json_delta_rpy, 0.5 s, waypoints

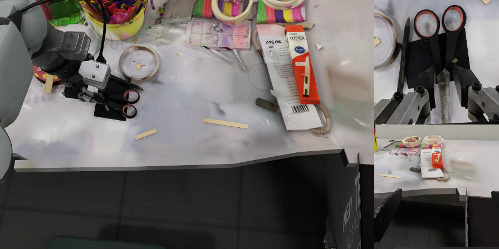R 413 -206 138, 94 16 -30, 15 -99 -3, 100. L 645 275 32, 5 -32 -95, -99 14 -10, 19. Camera 153 58 1113, 38 3 -92, 9 -100 0

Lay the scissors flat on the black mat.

{"left": {"position": {"x": -0.5, "y": 0.2, "z": -8.1}, "grip": 0.33}}
